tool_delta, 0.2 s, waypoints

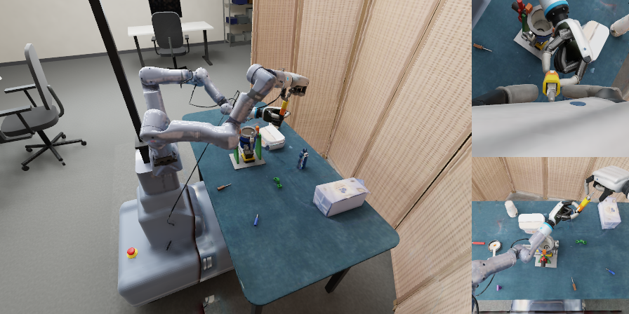R 212 419 881, -25 90 35, 64 -12 76, 26, tips -8 108 110, -24 133 133, -28 82 82, -48 88 81, -64 89 70. L 205 524 904, 11 -30 -95, 99 1 11, 23, tips -17 109 103, -2 131 135, 8 89 66, 27 85 67, 45 85 61. Camera 873, -1 65 76, 100 1 0

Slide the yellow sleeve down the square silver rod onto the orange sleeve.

R499500507500500501500t500500500i500500500 L500500500500500500477t500500500i500500500r500500500
